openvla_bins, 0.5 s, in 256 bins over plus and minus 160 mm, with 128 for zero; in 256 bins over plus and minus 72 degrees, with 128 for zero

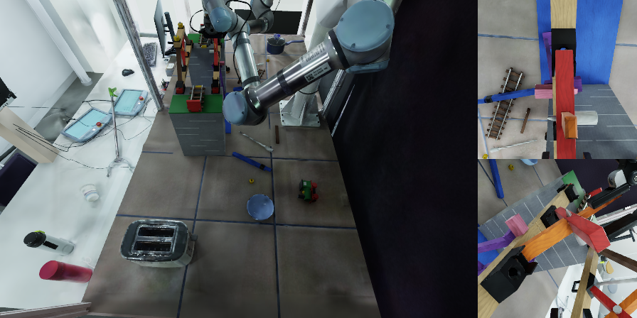R -179 -668 1163, -35 93 -4, -47 -22 -86, 26. L -123 -622 1076, -3 14 99, -100 1 -3, 34. Camera 1019, 1 -57 -82

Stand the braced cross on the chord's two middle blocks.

128 128 128 128 128 128 74 129 126 114 128 128 128 98
